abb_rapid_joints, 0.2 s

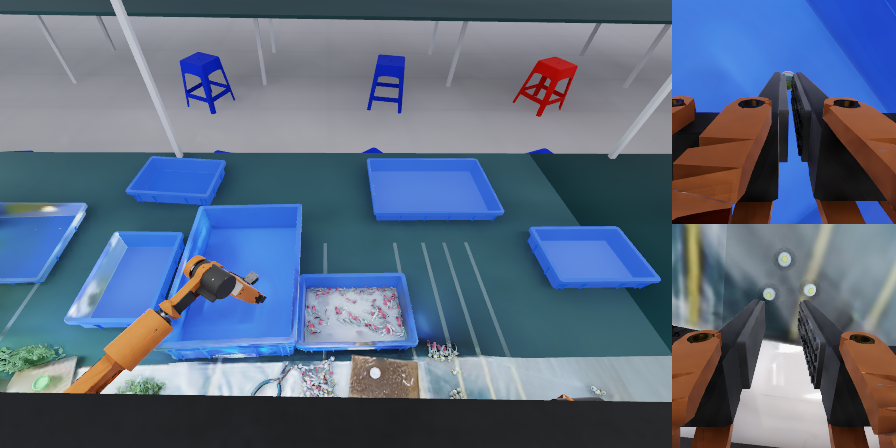R joints 80 -76 -91 -101 13 91 -9, 167 -350 72, 1 0 -100, 22 -98 0, 23. L joints -100 -90 123 -83 -7 69 2, 531 214 103, 30 -22 -93, -57 -82 1, 4. Torso joints 160. Base. Camera 52 -2 971, 67 -1 -74, 1 -100 2
T_ROB_R: MoveAbsJ [80.2,-76.1,-90.9,-101.4,13.5,90.8,-9.0], vmax, fine, tool0;
T_ROB_R: g_MoveTo 23.0;
T_ROB_L: MoveAbsJ [-100.0,-89.7,122.9,-82.7,-6.8,69.0,2.2], vmax, fine, tool0;
T_ROB_L: g_MoveTo 3.9;
Set_torso [159.6];
Set_base [0.0,0.0,0.0];

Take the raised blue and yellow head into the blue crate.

T_ROB_R: MoveAbsJ [80.7,-77.0,-91.7,-97.6,12.4,87.5,-8.7], vmax, fine, tool0;
T_ROB_R: g_MoveTo 24.1;
T_ROB_L: MoveAbsJ [-100.8,-91.0,122.6,-74.2,-6.6,62.2,3.2], vmax, fine, tool0;
T_ROB_L: g_MoveTo 0.0;
